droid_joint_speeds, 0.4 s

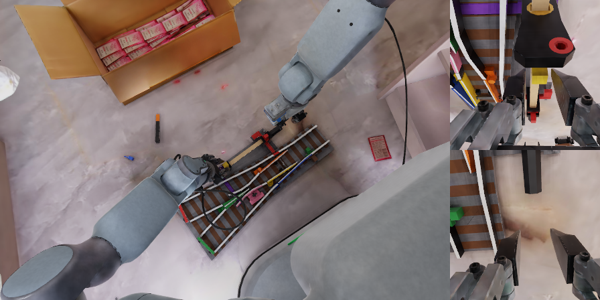R joints 29 80 -128 94 78 -31 -2, 340 -174 104, -1 -15 -99, 100 4 -1, 31. L joints 7 -43 82 -91 144 -14 -16, 325 86 84, 3 -50 -87, 100 6 0, 25. Camera 151 199 1089, 21 -14 -97, -55 -84 0

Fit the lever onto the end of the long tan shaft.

[0.00, 0.00, 0.00, 0.00, 0.00, 0.00, 0.00, 0.69, -0.12, 0.17, -0.01, -0.22, 0.00, -0.09, -0.06, 0.76]
